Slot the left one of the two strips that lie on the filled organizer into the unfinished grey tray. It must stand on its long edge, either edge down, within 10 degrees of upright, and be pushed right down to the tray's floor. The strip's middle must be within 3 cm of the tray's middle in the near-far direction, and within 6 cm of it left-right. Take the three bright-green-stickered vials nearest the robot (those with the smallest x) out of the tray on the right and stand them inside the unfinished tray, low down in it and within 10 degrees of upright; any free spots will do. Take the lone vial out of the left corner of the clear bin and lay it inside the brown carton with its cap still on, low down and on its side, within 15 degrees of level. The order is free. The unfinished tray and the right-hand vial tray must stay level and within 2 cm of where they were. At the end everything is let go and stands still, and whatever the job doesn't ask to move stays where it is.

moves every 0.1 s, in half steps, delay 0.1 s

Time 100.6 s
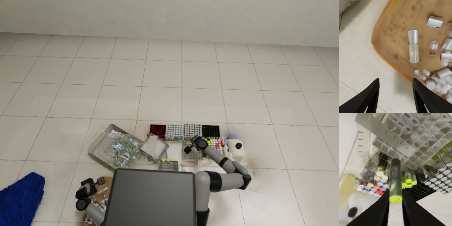C555 R558824399524595518440500580016e594743319 L379839332501596529544525414045e449794263

R437502478502458500500
R437502478502458502500
R438502476502458500500
R438502476502458500500
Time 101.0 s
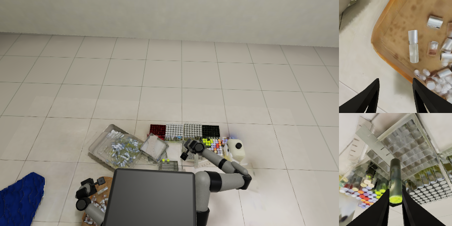C555 R547825394518595525420500560016e594743319 L379839332501596529544525414045e449794263

R436502476500458500500
R435500477502458502500
R427500478502458502500
R428502476502458502500
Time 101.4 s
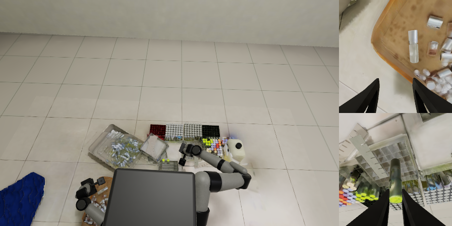C555 R536826389512595529406501535016e593743320 L379839332501596529544525414045e449794263

R428502476502458502500
R429500476502458502500
R428498476502456502500
R431502477502458502500
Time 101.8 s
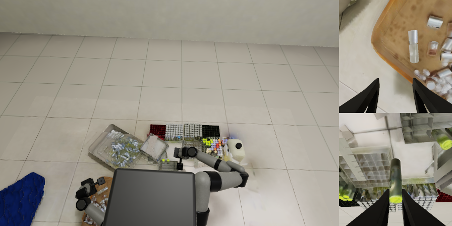C555 R524827384503595531400501507016e591744322 L379839332501596529544525414045e449794263

R439504480502462502500
R458504487500474502500
R477516495500486500500
R488524497500494500500
